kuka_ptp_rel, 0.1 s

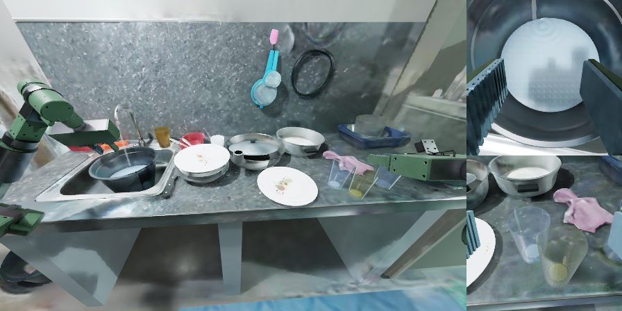R joints 164 -48 -85 -134 59 132 34, 509 -431 203, 91 0 -42, 0 -100 0, 86. L joints -152 -56 121 -111 -41 120 -49, 665 489 151, 53 13 -84, 24 -97 0, 48. Torso joints 567. Base. Head 0 31. Camera 134 1 445, 85 1 -52, 1 -100 -1

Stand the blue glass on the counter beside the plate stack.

R: PTP_REL {A1 0.00, A2 0.00, A3 0.00, A4 0.27, A5 0.00, A6 0.00, A7 -0.64}
L: GRIP(48.3)
